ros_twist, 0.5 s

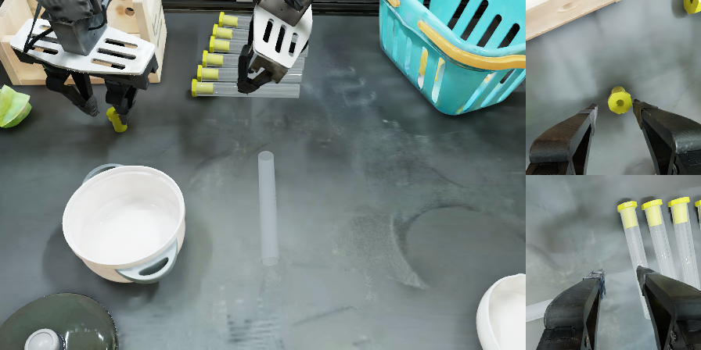R 183 13 59, 14 45 -88, 98 -20 5, 29. L 141 184 33, 16 -4 -99, -27 -96 0, 34. Camera -266 1 426, 62 -2 -78, 0 -100 2

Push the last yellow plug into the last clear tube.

right_twist: {linear: {x: -0.073, y: -0.016, z: 0.002}, angular: {x: -0.13, y: 0.24, z: -0.62}}
right_gripper: {position: 0.030}
left_twist: {linear: {x: 0.002, y: -0.001, z: -0.007}, angular: {x: 0.01, y: 0.00, z: 0.00}}
left_gripper: {position: 0.033}
